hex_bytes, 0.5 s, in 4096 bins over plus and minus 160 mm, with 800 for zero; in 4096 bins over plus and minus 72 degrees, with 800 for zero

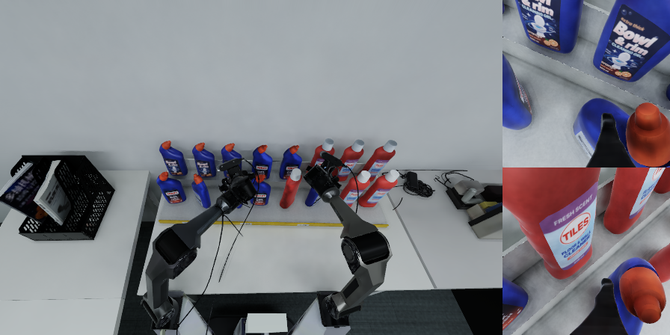R 339 721 519, 48 72 50, 74 -3 -68, 53. L -46 721 502, -22 71 67, 91 -10 40, 53. Camera 947, 3 79 62, 100 -3 0

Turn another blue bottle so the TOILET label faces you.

7F381A8007EE8017EEFFF7FB7FF808800801803FFF
